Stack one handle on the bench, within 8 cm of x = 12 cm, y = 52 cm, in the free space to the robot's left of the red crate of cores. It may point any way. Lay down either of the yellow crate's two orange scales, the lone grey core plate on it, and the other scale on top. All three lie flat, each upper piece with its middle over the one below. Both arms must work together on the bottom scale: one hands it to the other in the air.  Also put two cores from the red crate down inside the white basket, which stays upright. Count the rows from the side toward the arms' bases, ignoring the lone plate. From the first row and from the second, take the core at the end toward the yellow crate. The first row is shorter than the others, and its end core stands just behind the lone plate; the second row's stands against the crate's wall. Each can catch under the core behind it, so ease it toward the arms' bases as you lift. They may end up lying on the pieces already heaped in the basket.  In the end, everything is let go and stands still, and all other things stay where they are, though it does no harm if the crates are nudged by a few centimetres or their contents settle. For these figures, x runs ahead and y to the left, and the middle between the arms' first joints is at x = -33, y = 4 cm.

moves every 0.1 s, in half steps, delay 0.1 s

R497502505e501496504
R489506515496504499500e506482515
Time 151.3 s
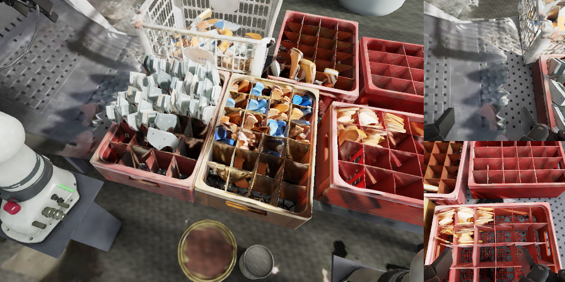C558 R641586326515587547596498473088e584539187 L389591401511590542595503469088e362540255

R475516532489506498500e510464535
R457524553485508497500e517444558
R440534569483510496500e519434576
R417546578483510496500e520432588
R392562582481508496500e519434602
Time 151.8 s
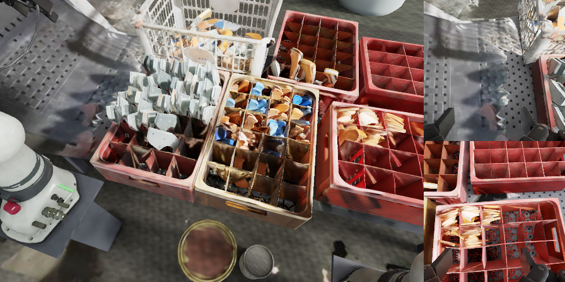C558 R631593337519591536594493468088e587529198 L389591401511590542595503469088e362540255

R366578580481506496500e518438615
R342592571481504496500e514448624
R316604557484500500500e511458627
R298614532484500504500e507470628
R287616504483500506500e502482627
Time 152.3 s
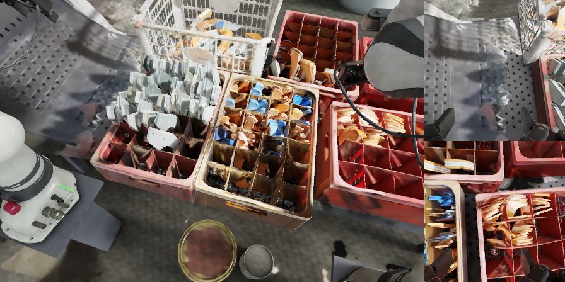C558 R590617353521596519594486468088e591516227 L389591401511590542595503469088e362540255

R285612475483498508500e497494620
R292598453484498512500e492502610
R309584435484498512500e491508596
R332566428486500511500e490512582
R363548431488502511500e491514568
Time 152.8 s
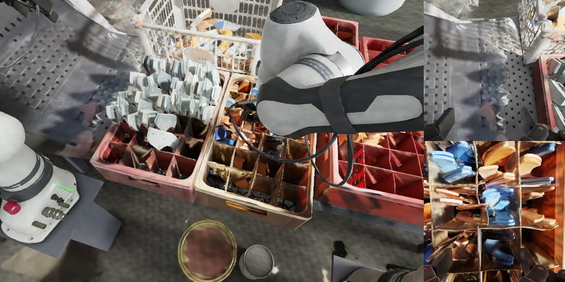C558 R537643341512599504595490471088e590515255 L389591401511590542595503469088e362540255

R403532444492500508500e492512547
R447516467495500503500e498508527
R482504492e499504515
hold
hold
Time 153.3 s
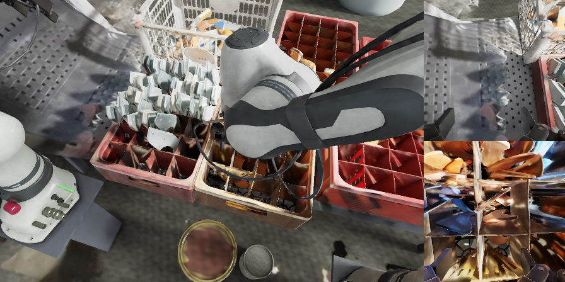C558 R519649331507600498596493472088e589517264 L389591401511590542595503469088e362540255

hold
hold
R501512496500500500462
R503524493500500500462
R503542493500500502466
R500552500500502502477
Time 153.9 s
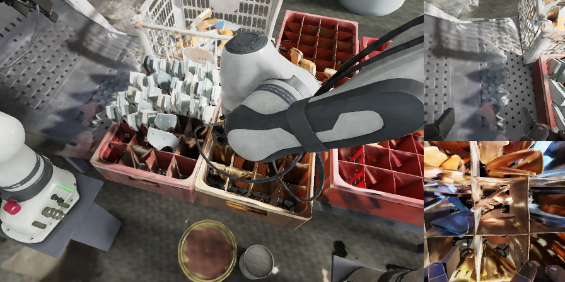C558 R519652330507600498596492472068e589518266 L389591401511590542595503469088e362540255

R500552502500502500487
R498548502
R497532503
R497522503
R498518502
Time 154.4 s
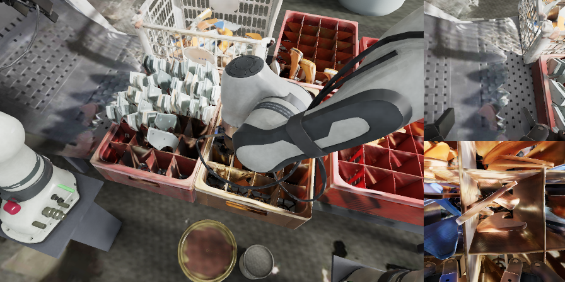C558 R520662330507600498595492471050e589521276 L389591401511590542595503469088e362540255

R498520502
R498522502
R498520502
R497514503501500504500
R493510504502500508500
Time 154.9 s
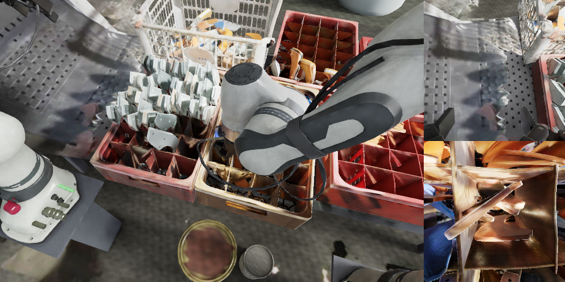C558 R520667331507600498595493471050e589523280 L389591401511590542595503469088e362540255

R493508504502500510500
R494506501502500510500
R490504502501500506500
R486502501501500506500
R486500501
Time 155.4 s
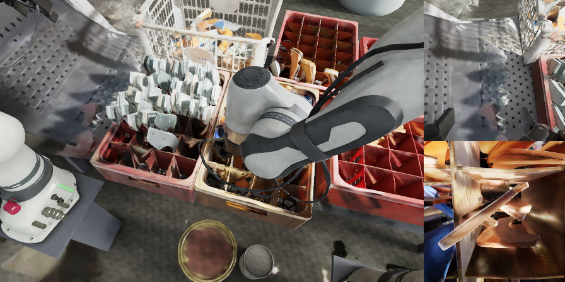C558 R519668331502600500596498471050e589523280 L389591401511590542595503469088e362540255

R486500501
R486496501
R485492499
R485488497
R485484495
R487484495
R487484497
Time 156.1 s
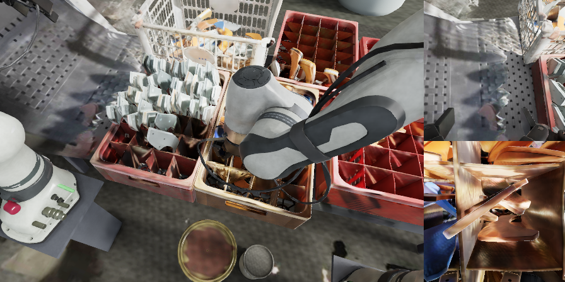C558 R518667331501600500596499471051e589523279 L389591401511590542595503469088e362540255

R489490498
R490494500
R492496502
R492496502
R492496502
R492496502
R492496502
R492496502
R500496500500498500500
R507496496500498498500
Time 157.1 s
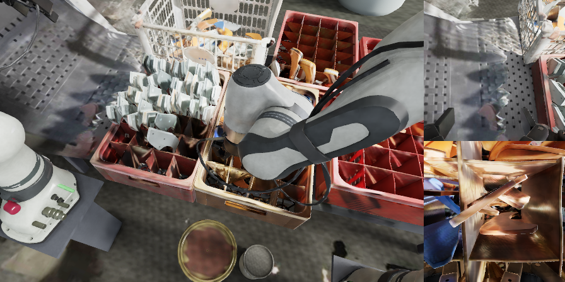C558 R517666330501600500596499471050e589522278 L389591401511590542595503469088e362540255

R507504496499500496500
R506514499499500494500
R500518500500500498500
R497514503500502502500
R497508503501502504500
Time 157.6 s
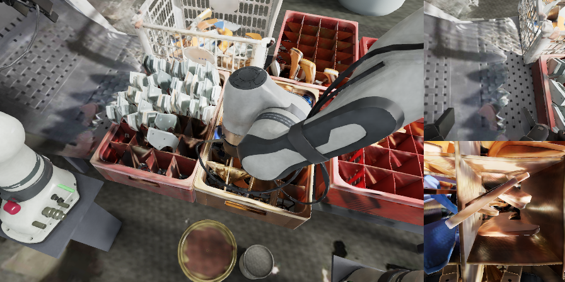C558 R518667330503600499596497472050e589523279 L389591401511590542595503469088e362540255

R494506501501500504500
R490504502
R488502503
R488498501
R488494501
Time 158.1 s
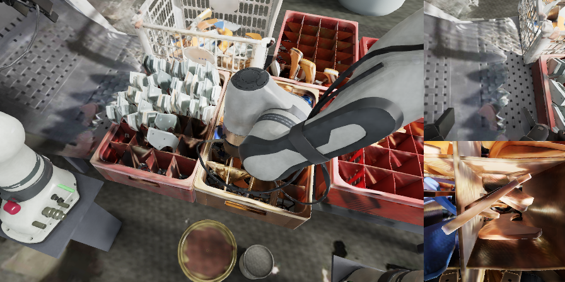C558 R517668330501600500596499471051e589523280 L389591401511590542595503469088e362540255

R487490497
R487486495
R486482493
R487484495
R488488494
R489490496
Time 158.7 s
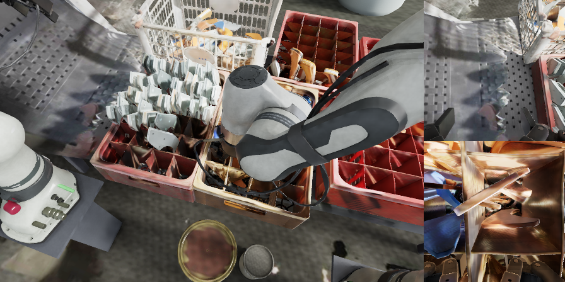C558 R516665329501600500596499471050e589522278 L389591401511590542595503469088e362540255

R489490496
R489490496
R499496496
R506502499
R504502499
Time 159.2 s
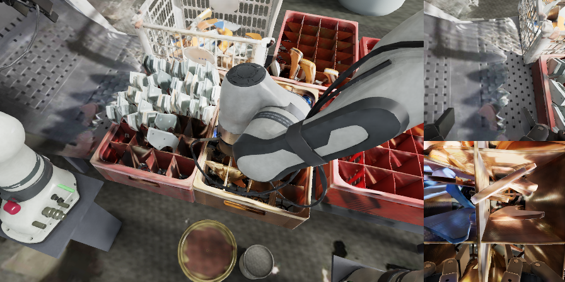C558 R514664328500600500596500471050e589521276 L389591401511590542595503469088e362540255

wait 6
R514500497
R525498492
R523504503
R511512514500500498500
R503522514499500494500
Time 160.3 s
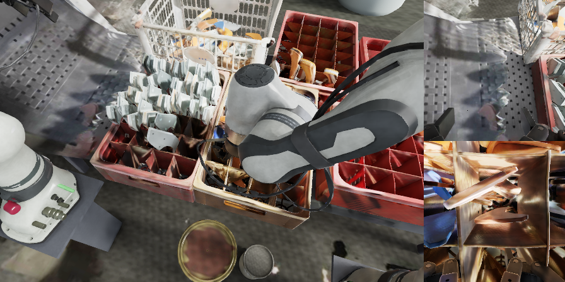C558 R518664328500600500596500471050e589521275 L389591401511590542595503469088e362540255

R504524509499500494500
R500516500
R500510500500500502500
R497508503501500504500
R493506504501500506500
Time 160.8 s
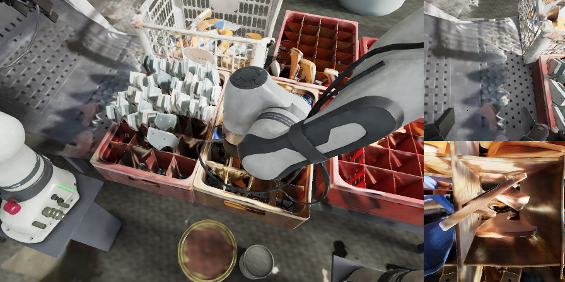C558 R518668330502600499596498471050e589523280 L389591401511590542595503469088e362540255

R493502504
R492500502
R494498499
R494494499
R493490497
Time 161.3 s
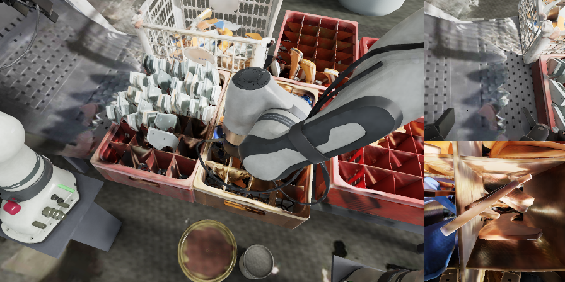C558 R517668330500600500596500471050e589523280 L389591401511590542595503469088e362540255

R491486496
R490484494
R490484494
R491486496
R491488496
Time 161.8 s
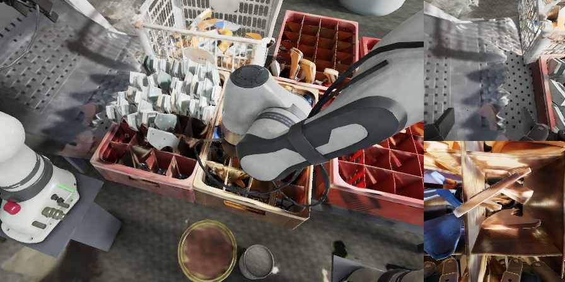C558 R516666329500600499596499471050e589522278 L389591401511590542595503469088e362540255

R491490498
R491492498
R492494500
R494496499
R494496501
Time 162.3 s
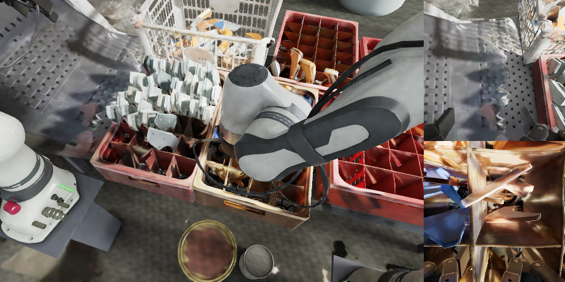C558 R515664328500600499596500471050e589522277 L389591401511590542595503469088e362540255

R494496501
R494496501
R494496501
R494496501
R496496501
R496498501
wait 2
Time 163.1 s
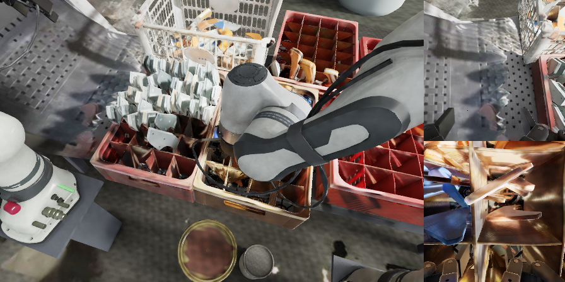C558 R515664328500600499596500471050e589521276 L389591401511590542595503469088e362540255

R504500499
R508500498
R514502497
R518504496
R516516496499500496500
R511524502
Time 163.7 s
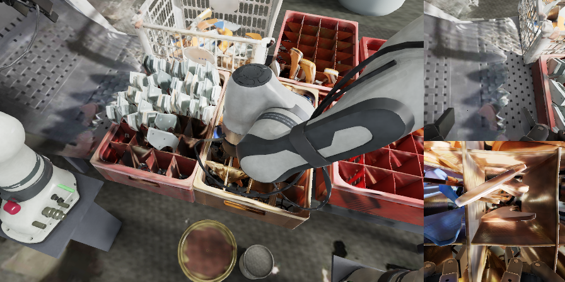C558 R516664328500600500596500471050e589521276 L389591401511590542595503469088e362540255

R505526503
R503520503
R498510502
R494506501502500500500
R495506503
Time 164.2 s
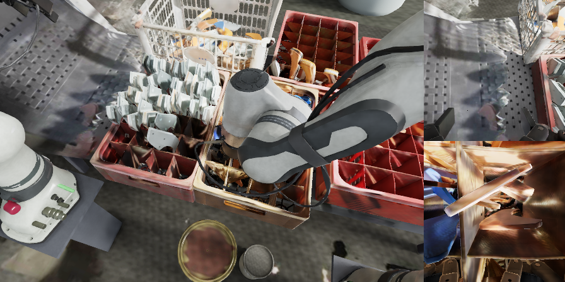C558 R516667329500600500596500471050e589523279 L389591401511590542595503469088e362540255

R498506502
R498500500
R498496498
R499492496
R499486496
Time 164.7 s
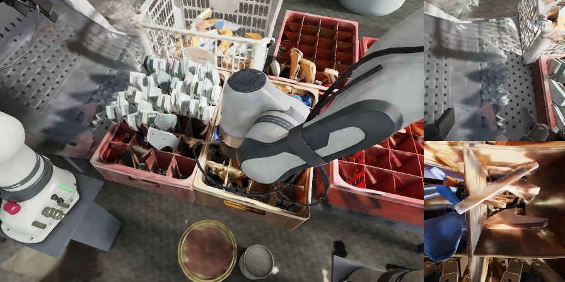C558 R515667329500600500596500471050e589523279 L389591401511590542595503469088e362540255

R505478493500486500500
R513474487498472498500
R517474486498474498500
R514474491500480498500
R514470491500474500500
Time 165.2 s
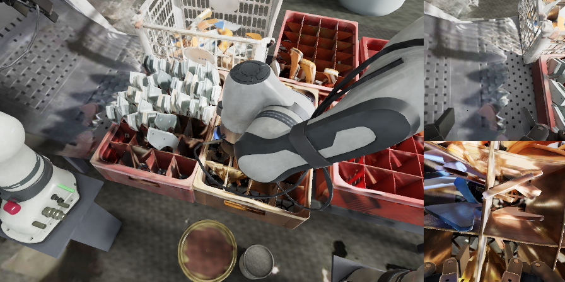C558 R515661327500600500599500486050e589520274 L389591401511590542595503469088e362540255

R516462490498468498500
R518456490498466498500
R512456491500466498500
R515470494504468501469
R522482497511468502469
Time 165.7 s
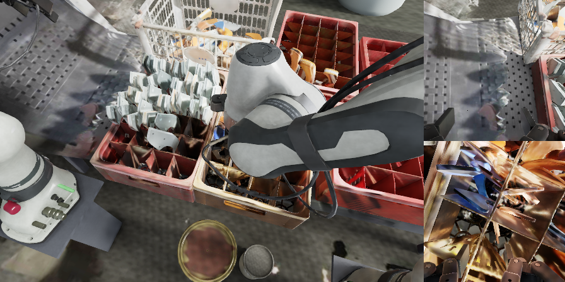C558 R517650326499600501598500518048e588516258 L389591401511590542595503469088e362540255

R527496500515470505474
R525498500520472508484
R523502501518474508495
R523502501518476506500
R515510501509488502500
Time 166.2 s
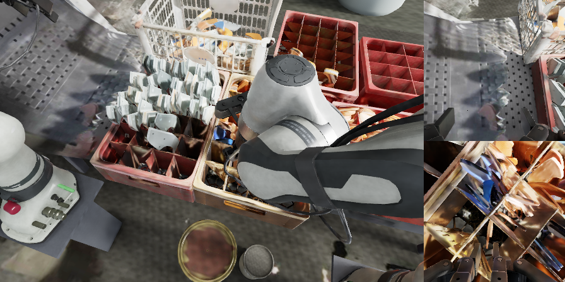C558 R521648327492598516590500544020e585515243 L389591401511590542595503469088e362540255

R508516500
R502520502
R503520505500498500500
R505520503
R504518501
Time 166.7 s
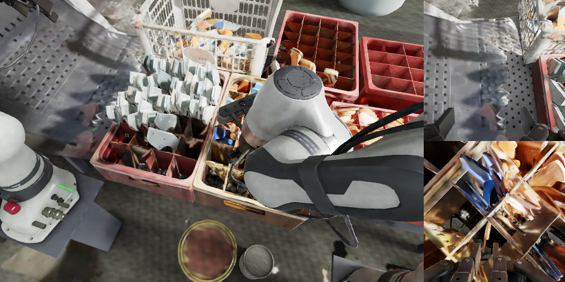C558 R522651328490598518588500547020e586515245 L389591401511590542595503469088e362540255

R504514501
R504508501
R504504499
R503502497
R503504497
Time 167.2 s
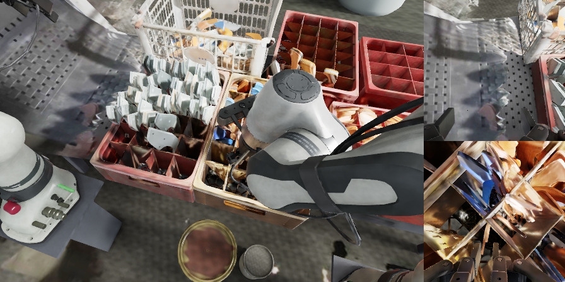C558 R522653328490598518588500547020e586515247 L389591401511590542595503469088e362540255

R504504499
R504504499
R506504499
R505504497
R505504497
R505504497
R505504497
R505504497
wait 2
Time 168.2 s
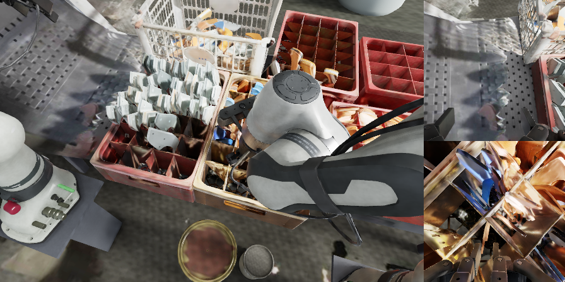C558 R522653328490598518588500547020e586515248 L389591401511590542595503469088e362540255

hold
R494510501
R487520505
R487518507
R494516508
R495514505
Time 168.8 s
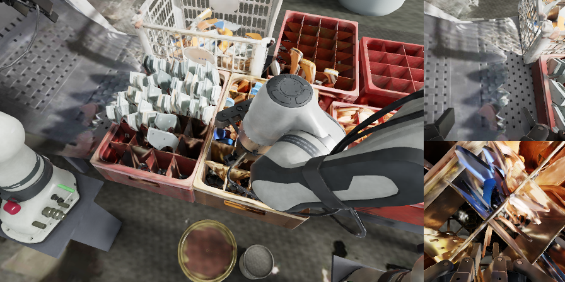C558 R521656328490598518588500547020e587515254 L389591401511590542595503469088e362540255

R492512502
R497512507500500502493
R499510506500500502493
R496508501502500500495
R501508504
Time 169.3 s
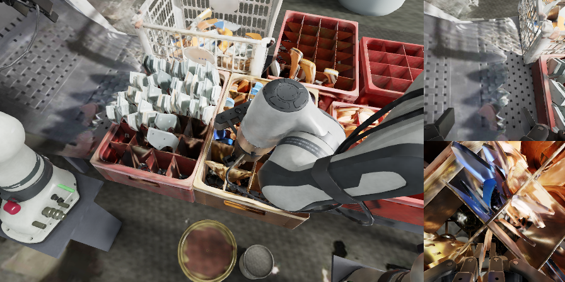C558 R520659329490598518588500547013e589516261 L389591401511590542595503469088e362540255

R499506506
R501510504
R501512504
R499508504500500502487
R497502503500500502487
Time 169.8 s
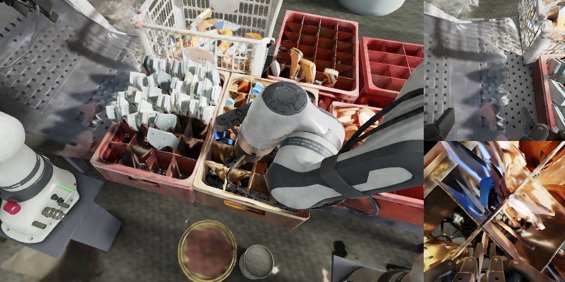C558 R521661330491598519588499547013e590517265 L389591401511590542595503469088e362540255

R498498500500500500491
R500500500500500500495
R500500500500500500495
hold
hold
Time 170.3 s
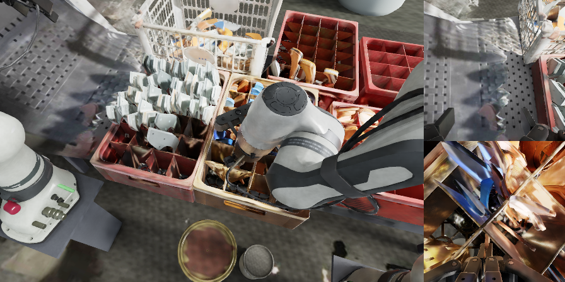C558 R521661330490598519588500547004e590517265 L389591401511590542595503469088e362540255

R500488500502500502500
R500474502507500505496
R500456500510498506496 L517496494499508496460
R498450500511500504496 L535492490496516493460
R498438498 L550488484493522487463
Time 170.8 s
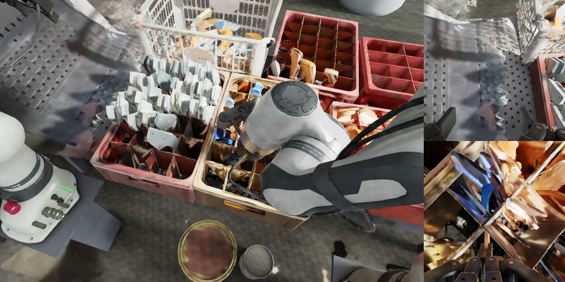C558 R521656330488596523588500547004e588516254 L391591401514590542594502466079e361540255

R500430498 L550488484493522487474
R500436498 L542490488495520489484
R502438500 L540492489496518491494
R502436500 L542490488495520489500
R500428500 L544488488493520489500
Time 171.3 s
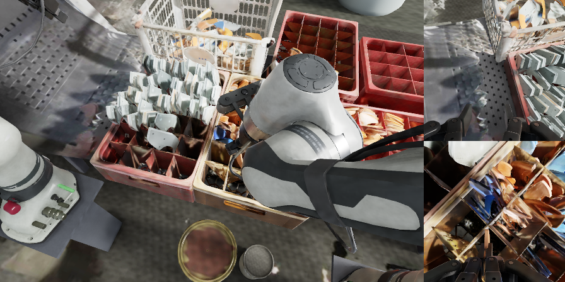C558 R520639330487596525589500546004e586515234 L402588397529589534586491449048e352539259

R493430504495502505496 L543488490493520489500
R489434513492506508496 L542490488496520491500
R486432520492508510496 L544490488495520489500
R490458509495504505496 L527494492496512493500
R484462510494506508496 L525494494496512493500
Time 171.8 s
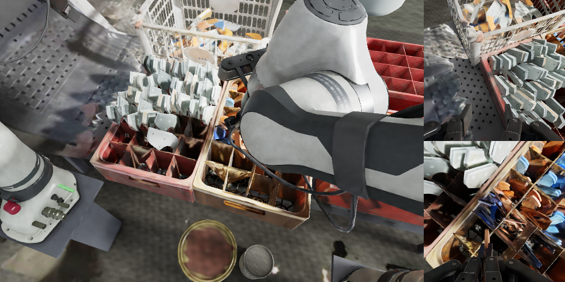C558 R518622333483596522590506542004e589516227 L413586393542587524575481436048e345537265

R478456521491512512496 L531492491496516493500
R471434533488514517496 L544490488495520489500
R482458521492508510496 L530492495496512493500
R478468521492510512496 L537492492496516491500
R468464530491516516496 L550488484495524489500
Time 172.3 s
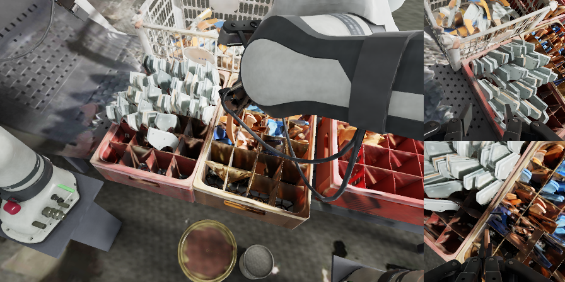C558 R513611338475595517593519533004e590515230 L422584391551585515564474428048e340535271

R472466531493510514496 L542490488494520491500
R475478532491512514496 L543488492494518491500
R465482537490518521496 L550484484493524487500
R451480554490520527496 L569484478492530483500
R454490560489520525496 L568490484493530485500
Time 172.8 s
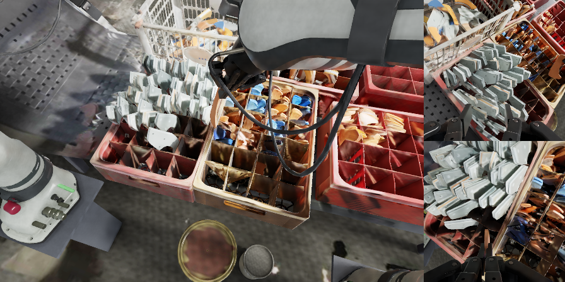C558 R506604345464592515592534519004e590514237 L433581387560580501547466419048e337532280

R451496556491520525496 L566500485493524487500
R450494552493522524496 L564506483493520487500
R450492552492522527496 L562520484496516491500
R451494554492520527496 L562526484498512492500
R449494557492520527496 L558536487499508494500
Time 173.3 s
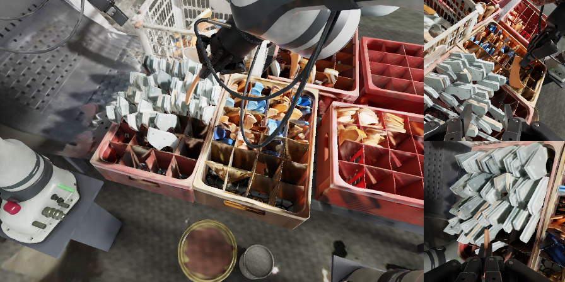C558 R493602361445582516582557495004e590515255 L451583381566573482524457413048e336526296

R451494554493520524496 L555538487499506496500
R468496532495512515496 L532526495
R480496521496508511496 L528522496
R484492518498508509496 L523522493
R481494523498508511496 L531530491
